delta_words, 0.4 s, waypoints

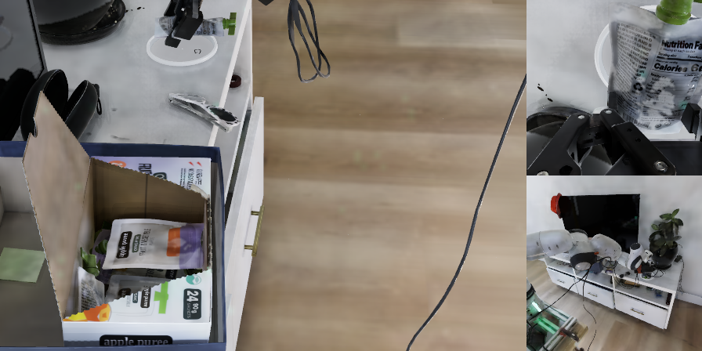R -148 704 1262, -42 89 19, 10 25 -96, 58. Camera 747, 0 63 78, 100 0 0

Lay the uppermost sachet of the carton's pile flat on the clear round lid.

R left 15 down 9 away 5 tipaway 2 tipleft 1 close 39
